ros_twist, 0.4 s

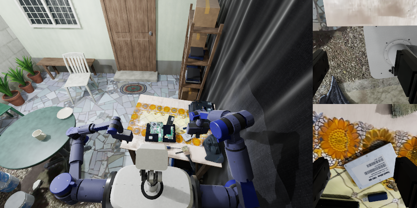R 434 -297 134, -1 0 -100, -6 100 0, 44. L 357 244 141, 0 0 -100, -16 -99 0, 47. Camera -108 -26 1096, 67 4 -74, 5 -100 0

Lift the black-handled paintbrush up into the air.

right_twist: {linear: {x: -0.236, y: 0.084, z: -0.056}, angular: {x: 0.01, y: -0.02, z: 0.32}}
right_gripper: {position: 0.044}
left_twist: {linear: {x: 0.000, y: 0.000, z: 0.000}, angular: {x: 0.00, y: 0.00, z: 0.00}}
left_gripper: {position: 0.046}
